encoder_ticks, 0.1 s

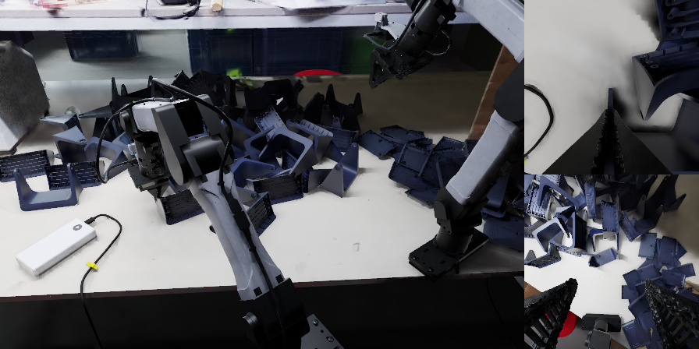R joints -13 78 99 -84 -7 -12, 280 -269 316, 46 2 -89, 2 -100 -1, 94. L joints 2 140 121 -62 1 4, 512 246 41, 16 -1 -99, -4 -100 1, 8. Camera -252 432 616, 69 -46 -57, -55 -83 0
1905,2933,3172,1093,1973,1907,94,2070,3636,3424,1345,2062,2092,8

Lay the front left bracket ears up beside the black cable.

1905,2933,3172,1093,1973,1907,94,2107,3516,3313,1329,2066,2132,0
